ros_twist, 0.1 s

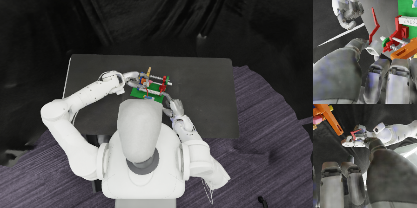R 355 -83 161, 50 84 -20, -81 37 -45, 44, tips -43 -72 199, -39 -125 198, -17 -77 100, 3 -78 93, 23 -84 83. L 446 -5 182, -33 -76 -56, 93 -15 -34, 25, tips -44 78 197, -43 114 198, -20 75 101, 1 77 96, 18 80 85. Camera -9 -42 1240, 30 -2 -95, -2 -100 1

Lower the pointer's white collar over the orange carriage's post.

right_twist: {linear: {x: 0.000, y: 0.000, z: 0.000}, angular: {x: 0.00, y: 0.00, z: 0.00}}
right_gripper: {position: 0.046}
right_thumb: {thumb_x: 0.000, thumb_y: 0.000, thumb_z: 0.000}
right_index: {index_x: 0.000, index_y: 0.000, index_z: 0.000}
right_middle: {middle_x: 0.000, middle_y: 0.000, middle_z: 0.000}
right_ring: {ring_x: 0.000, ring_y: 0.000, ring_z: 0.000}
right_little: {little_x: 0.000, little_y: 0.000, little_z: 0.000}
left_twist: {linear: {x: 0.040, y: 0.017, z: 0.008}, angular: {x: 0.29, y: -0.37, z: -0.16}}
left_gripper: {position: 0.000}
left_thumb: {thumb_x: 0.000, thumb_y: 0.000, thumb_z: 0.000}
left_index: {index_x: 0.000, index_y: 0.000, index_z: 0.000}
left_middle: {middle_x: 0.000, middle_y: 0.000, middle_z: 0.000}
left_ring: {ring_x: 0.000, ring_y: 0.000, ring_z: 0.000}
left_little: {little_x: 0.000, little_y: 0.000, little_z: 0.000}
